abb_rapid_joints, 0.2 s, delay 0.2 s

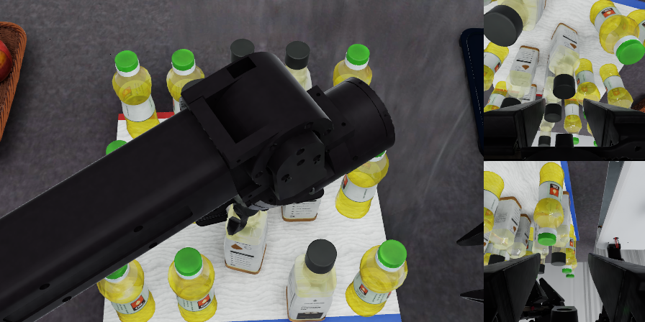R joints -7 67 74 -92 -41 -88, 184 -212 250, 9 65 -75, -99 12 -1, 50. L joints -57 118 128 -92 -25 -72, 278 -2 233, 40 11 -91, -27 96 0, 49. Camera -2 2 760, 51 0 -86, 1 -100 0
T_ROB_R: MoveAbsJ [-6.7,67.5,73.7,-92.3,-41.2,-87.9], vmax, fine, tool0;
T_ROB_R: g_MoveTo 50.2;
T_ROB_L: MoveAbsJ [-56.9,118.4,128.4,-91.9,-24.7,-72.3], vmax, fine, tool0;
T_ROB_L: g_MoveTo 49.4;

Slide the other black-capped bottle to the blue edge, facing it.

T_ROB_R: MoveAbsJ [-6.7,67.6,73.7,-92.1,-40.8,-87.9], vmax, fine, tool0;
T_ROB_R: g_MoveTo 50.1;
T_ROB_L: MoveAbsJ [-57.0,118.9,126.1,-90.9,-25.2,-76.3], vmax, fine, tool0;
T_ROB_L: g_MoveTo 49.9;
